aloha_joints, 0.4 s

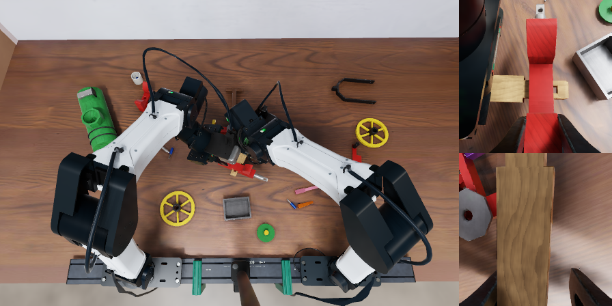R joints 38 107 70 -35 9 62, 336 -30 74, 35 5 -94, -40 -89 -20, 40. L joints -18 108 76 -60 39 95, 278 41 124, -23 -57 -79, -92 40 -3, 20. Camera 56 27 794, 34 0 -94, 0 -100 0
[-0.319, 1.878, 1.322, -1.050, 0.684, 1.658, 0.21, 0.667, 1.871, 1.217, -0.605, 0.165, 1.084, 0.43]

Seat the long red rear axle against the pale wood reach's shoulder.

[-0.322, 1.879, 1.306, -1.055, 0.665, 1.653, 0.05, 0.578, 2.016, 1.499, -0.902, 0.026, 0.993, 0.44]
